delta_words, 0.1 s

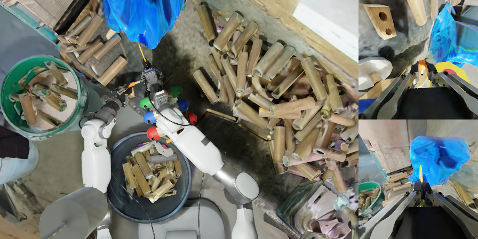R -142 992 329, -34 32 88, 93 0 36, 4. L -226 1130 253, 37 56 74, -26 -70 66, 16. Camera 1321, 0 100 8, 100 0 0

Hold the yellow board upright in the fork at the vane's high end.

R left 1 down 10 near 1 tipaway 0 close 4 L right 0 tipaway 0 close 16
